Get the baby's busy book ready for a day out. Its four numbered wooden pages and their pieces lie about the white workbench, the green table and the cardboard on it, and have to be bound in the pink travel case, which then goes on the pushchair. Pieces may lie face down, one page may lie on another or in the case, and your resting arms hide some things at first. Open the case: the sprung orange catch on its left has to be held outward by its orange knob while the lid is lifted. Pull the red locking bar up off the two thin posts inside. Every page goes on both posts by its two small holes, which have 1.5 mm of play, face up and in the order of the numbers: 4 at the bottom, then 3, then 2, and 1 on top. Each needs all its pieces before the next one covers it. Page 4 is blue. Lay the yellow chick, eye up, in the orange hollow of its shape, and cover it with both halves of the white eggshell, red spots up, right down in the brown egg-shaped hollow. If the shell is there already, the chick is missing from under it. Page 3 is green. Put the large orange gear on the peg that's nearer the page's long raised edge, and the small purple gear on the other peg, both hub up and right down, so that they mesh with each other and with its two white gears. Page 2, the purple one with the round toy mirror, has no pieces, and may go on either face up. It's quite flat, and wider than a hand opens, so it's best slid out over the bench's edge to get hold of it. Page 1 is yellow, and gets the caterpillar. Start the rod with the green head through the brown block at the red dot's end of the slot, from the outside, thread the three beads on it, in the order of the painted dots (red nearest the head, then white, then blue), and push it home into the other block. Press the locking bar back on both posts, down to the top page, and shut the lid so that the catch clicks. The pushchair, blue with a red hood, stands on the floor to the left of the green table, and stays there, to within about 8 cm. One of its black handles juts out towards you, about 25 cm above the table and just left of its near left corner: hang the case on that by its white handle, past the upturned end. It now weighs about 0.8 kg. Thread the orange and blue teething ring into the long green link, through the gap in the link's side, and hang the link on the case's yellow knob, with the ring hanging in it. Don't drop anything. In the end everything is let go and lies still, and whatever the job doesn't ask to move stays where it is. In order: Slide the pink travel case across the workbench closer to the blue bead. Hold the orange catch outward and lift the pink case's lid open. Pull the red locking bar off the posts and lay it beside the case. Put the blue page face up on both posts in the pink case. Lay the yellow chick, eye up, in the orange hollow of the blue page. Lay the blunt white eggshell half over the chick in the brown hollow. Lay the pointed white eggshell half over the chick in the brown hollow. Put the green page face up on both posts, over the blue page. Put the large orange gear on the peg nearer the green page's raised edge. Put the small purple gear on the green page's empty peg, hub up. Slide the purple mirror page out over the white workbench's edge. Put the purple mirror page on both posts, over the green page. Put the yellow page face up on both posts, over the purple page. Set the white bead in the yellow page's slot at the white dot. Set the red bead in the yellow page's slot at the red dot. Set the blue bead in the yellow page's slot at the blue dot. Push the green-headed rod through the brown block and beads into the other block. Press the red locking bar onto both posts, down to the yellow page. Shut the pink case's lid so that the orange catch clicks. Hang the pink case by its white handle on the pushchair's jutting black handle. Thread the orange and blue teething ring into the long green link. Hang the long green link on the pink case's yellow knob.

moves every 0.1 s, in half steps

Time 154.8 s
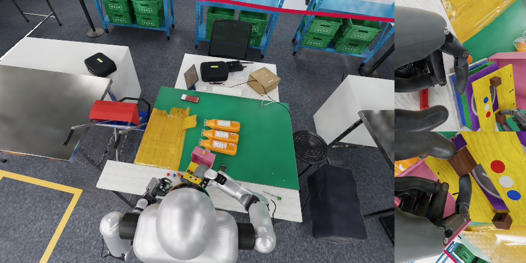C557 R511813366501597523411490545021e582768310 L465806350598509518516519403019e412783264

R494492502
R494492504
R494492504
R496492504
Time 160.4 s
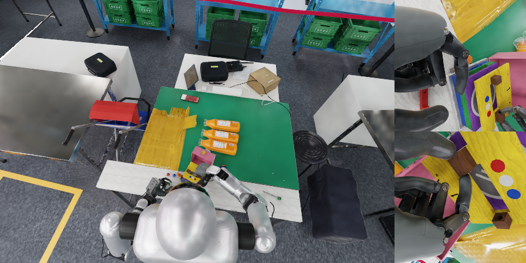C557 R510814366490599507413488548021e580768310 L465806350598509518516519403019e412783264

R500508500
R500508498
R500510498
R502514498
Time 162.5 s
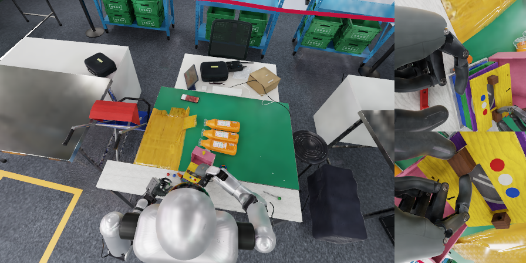C557 R510815366491599507413489548021e579768310 L465806350598509518516519403019e412783264

R498476502
R498484502
R498490502
R498494502
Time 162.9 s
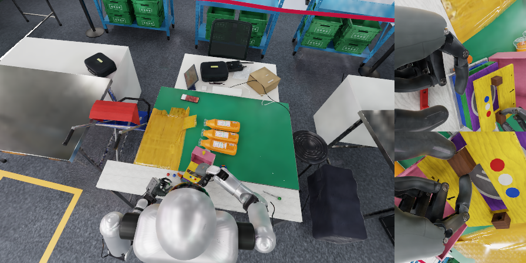C557 R511813366491599507413489548021e580768310 L465806350598509518516519403019e412783264

R496494502
R496494502
R496494502
R498496502
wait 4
R498498498494498504490
R498498498488498507490
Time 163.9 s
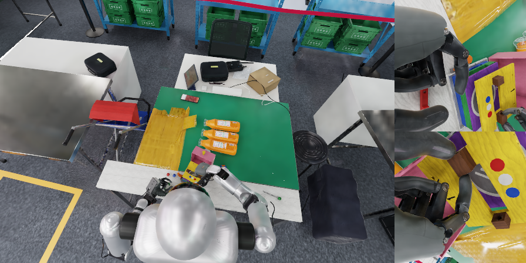C557 R510812366488599504413487547021e580768310 L465806350598509518516519403019e412783264

R500500502486500505490
R500502500484500505490
R500504500490500505490
R502506502
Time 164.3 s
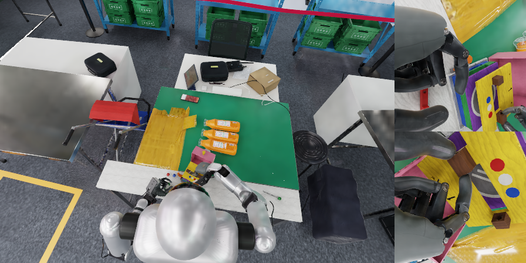C557 R510812366484599496413488548021e579767312 L465806350598509518516519403019e412783264

R502506500
hold
hold
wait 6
R500504500
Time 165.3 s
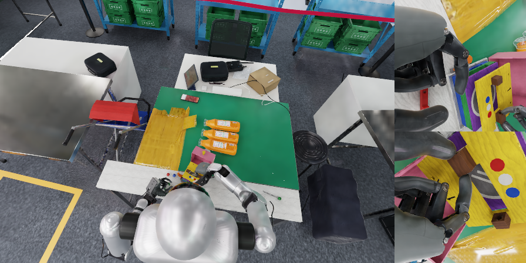C557 R510813366484599496413488548020e579767311 L465806350598509518516519403019e412783264

R500506500
R498508500
R498508500
R498506498
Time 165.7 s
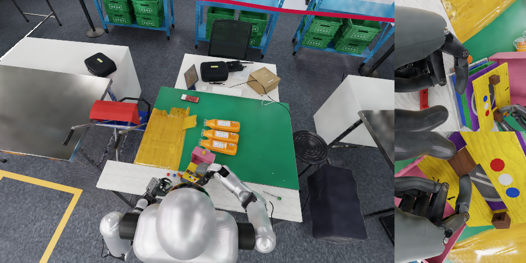C557 R510815366484599496413488548020e578767311 L465806350598509518516519403019e412783264

R500506498
R500504500
hold
hold
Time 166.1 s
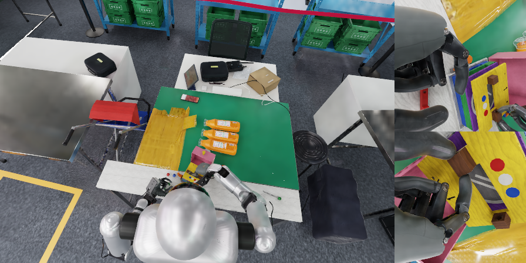C557 R510815366484599496413488549020e578767311 L465806350598509518516519403019e412783264

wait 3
R498512500
R500524500
R500522498
R500516498
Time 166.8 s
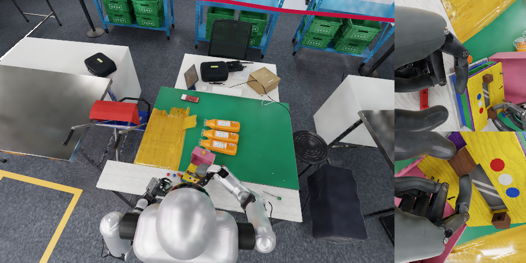C557 R510819366484599496413488548020e577768311 L465806350598509518516519403019e412783264

R498506500
hold
R500500500500500500515
R500500500500500500515
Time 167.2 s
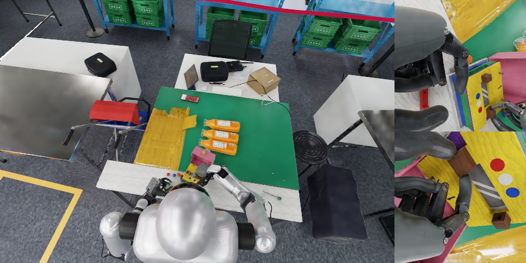C557 R510819366484599496413488548024e577768311 L465806350598509518516519403019e412783264

R500498500500500500512
R500496500
hold
hold
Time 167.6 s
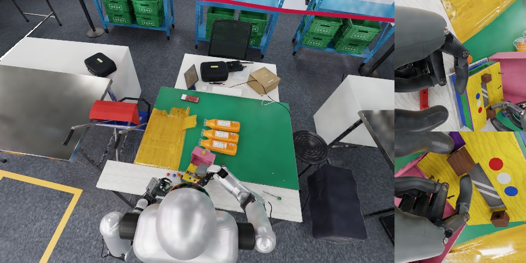C557 R510819366484599496413488548028e577768311 L465806350598509518516519403019e411783265

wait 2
R502472500 L485500513503506516500
R502444500 L470500526506510534500
R541456491502514498500 L467512543512516551508
R583484478502528498500 L476528550513520563508
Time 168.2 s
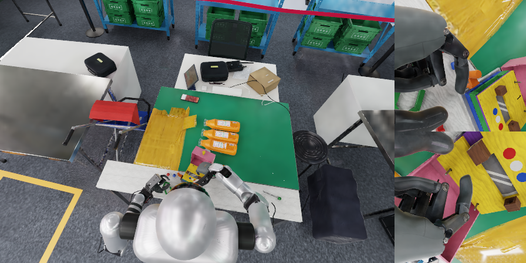C557 R514810365484599499417488554028e583768308 L460809356592537510500526403022e405782271

R612512464500538496500 L480532554515522565509
R619520459500540496500 L480530554515522563506
R623524455500540496500 L478534554513520565508
R623524455500542496500 L480534554513520565507
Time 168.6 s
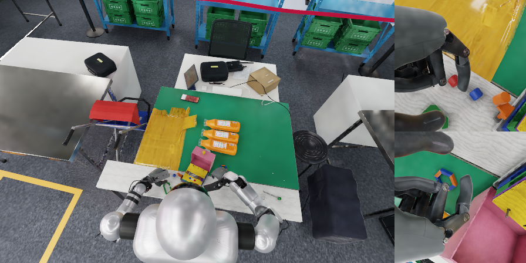C557 R538812358487599505436488576028e598772290 L456817366566575503472528408030e399781286

R621524453500542496500 L480534554513522565508
R619524453498540496500 L480532554515522565506
R619524453498540496505 L489516535509512537500
R619522453500540496505 L497500512503504508500
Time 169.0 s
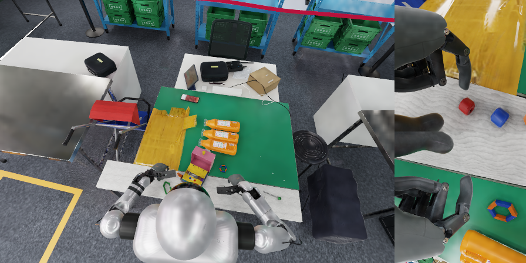C557 R563816351491599509462488592030e608770272 L453822374537593503453521414035e398779297

R619522453500540496500
R619522453500540496500
R617522453498540496500e513482427
R617522453498540496500e503486432
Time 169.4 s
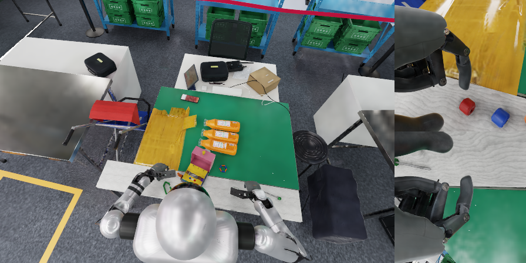C557 R588819343496599513490487599031e613765257 L453822374537593503453521414035e397779297

R615522454500542496500
R613524452498540496500
R615522454498540496500
R615520458500542496500
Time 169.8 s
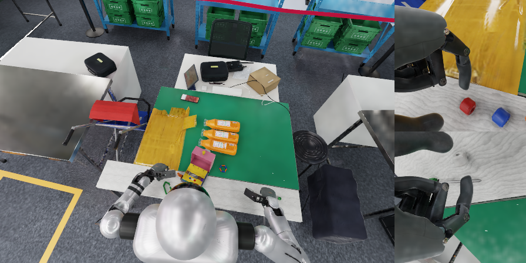C557 R609822336502599514517486598031e614762248 L453822374537593503453521414035e397779297

R566514473500524498500e488502477
R517508487e487508489
R496504496
hold
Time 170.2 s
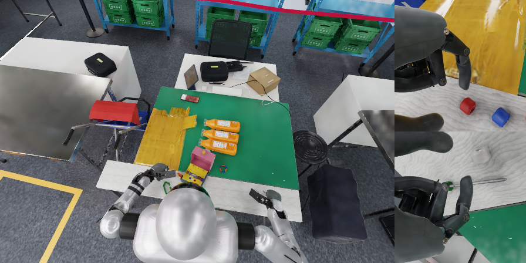C557 R618823333504599513527486595031e612763246 L453822374537593503453521414035e397779297

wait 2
R500512504500512500500
R501522510500524500500
R497520510500520502500
R497518512500518502496
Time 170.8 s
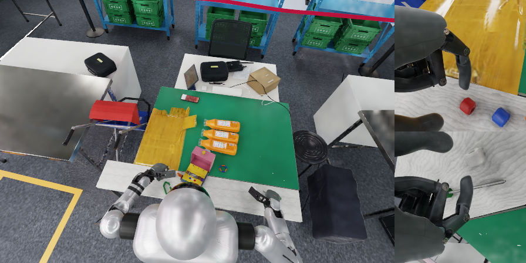C557 R618827334506599512539487591031e607767247 L453822374537593503453521414035e397779297

R501520512500520500500e449540512
R499520512502520500500e441544512
R492514507502512504500
R496512502
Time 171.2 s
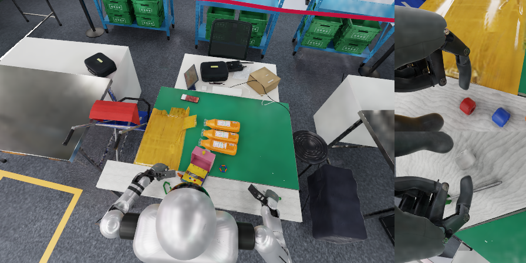C557 R618830336507599512548486587030e599773249 L453822374537593503453521414035e397779297

R502514502
R500516502e468518506
R498512502500502500492e462520505
R494512500500504502492
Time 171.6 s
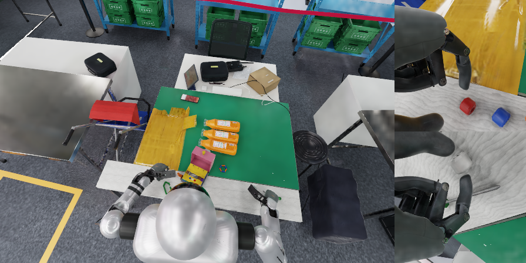C557 R618833336507599512548486587023e595776250 L453822374537593503453521414035e397779297

R498508500500502502490
R500504502500500500492
R500502502500500500486e480510503
R500502502500500500489e476512502
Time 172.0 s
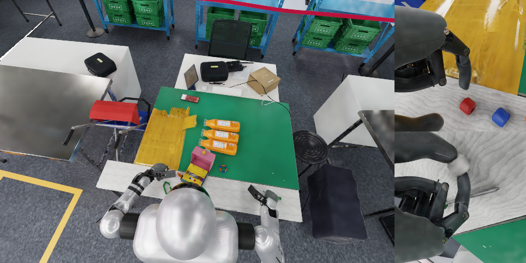C557 R618834336507599511548486587014e593777251 L453822374537593503453521414035e397779297

R496502500502502502489
R498502500500500502489
hold
hold
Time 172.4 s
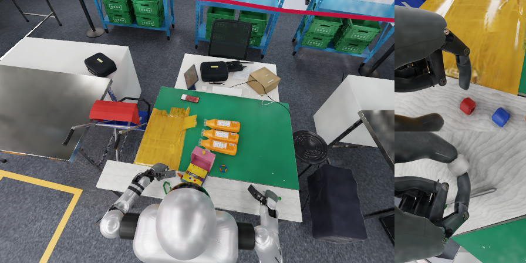C557 R618834336507599512548486586014e592777251 L453822374537593503453521414035e397779297

R500494498
R500486498
R502472500
R502462500e485504493
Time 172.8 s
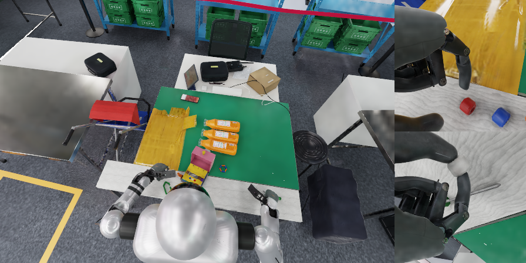C557 R618830336507599511548487587014e592777250 L453822374537593503453521414035e397779297

R502474502e484506495
R496494502
hold
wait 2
R451482516502482500490
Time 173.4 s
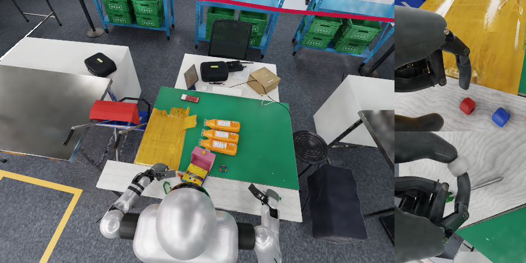C557 R616827336506599511546487588014e591778250 L453822374537593503453521414035e397779297

R404466529502462500490
R382460535500454500490
R388460534500456500490e491508517
R386456538502456500490e488512529
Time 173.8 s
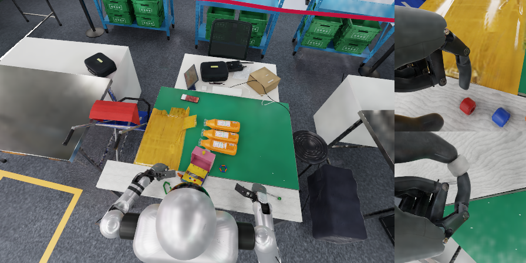C557 R596821342503599512520488597014e590778251 L453822374537593503453521414035e397779297

R383458541502458502490
R383458541502456502490
R385460542504456500490
R385466542504454500490
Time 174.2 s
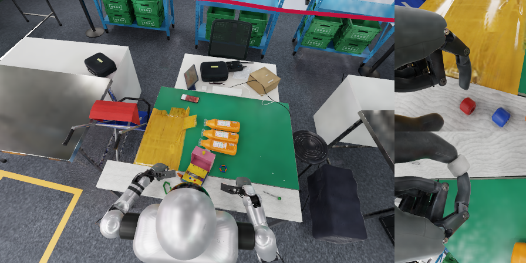C557 R567813350497599512484488598014e589780262 L453822374537593503453521414035e397779297

R383470543502454500490
R383480543502454500490
R379486545502454502490
R381494545502454500490
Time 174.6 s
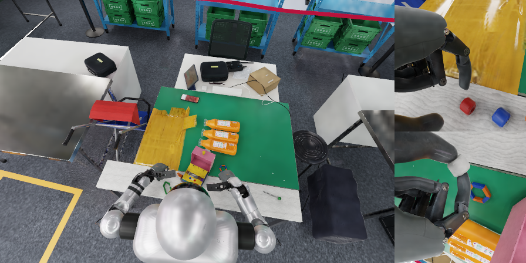C557 R542811358493599510452488587014e586780279 L453822374537593503453521414035e397779297

R379498545502454500490
R379500545502456502490
R377500547502454502490
R377500545502454502490
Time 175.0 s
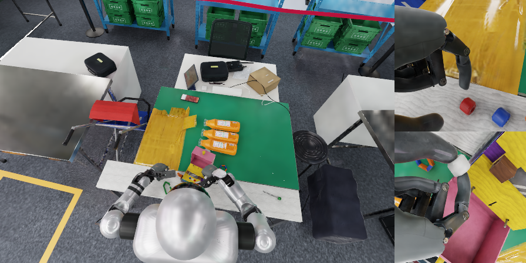C557 R517813365489599507425488565014e577776298 L453822374537593503453521414035e397779297

R377500545504454500490
R398514537502464500490
R422526530502474502490
R459518515502486500490
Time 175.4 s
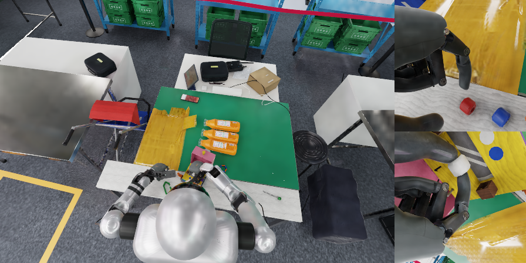C557 R499818371488599505412487546014e564769311 L453822374537593503453521414035e397779297

R484500505
R498496502
hold
hold
R498508500
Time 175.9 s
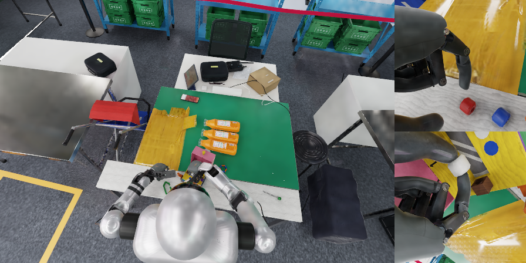C557 R498818372488599506412487545014e563768312 L453822374537593503453521414035e397779297

R498516500502498500490
R498516498
R500512498
R498510498
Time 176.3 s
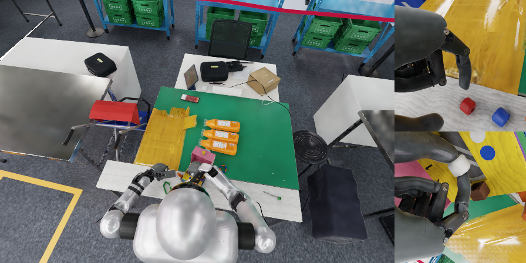C557 R498821372488599507411486544014e562768312 L453822374537593503453521414035e397779297

R498508498
hold
R498500498502498500514
R498498498502498500513
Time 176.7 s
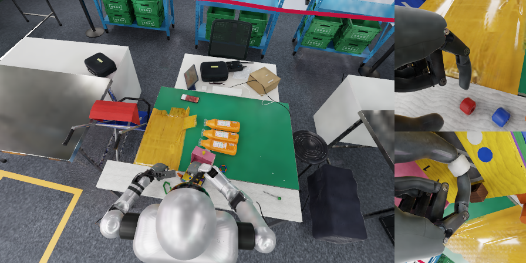C557 R498821372488599507411486544017e561768313 L453822374537593503453521414035e397779297

R498498500500500500510e507494508
Re507492510
R504498506
R502500504
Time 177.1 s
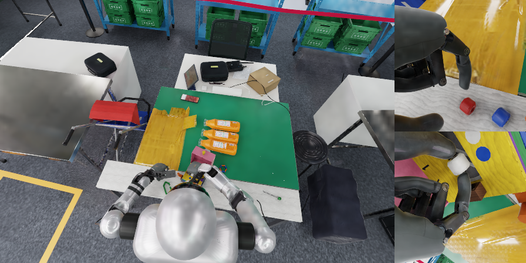C557 R497821372488599507411486544020e562767314 L453822374537593503453521414035e397779297

R500486502
R500474500
R500468502
R502468502
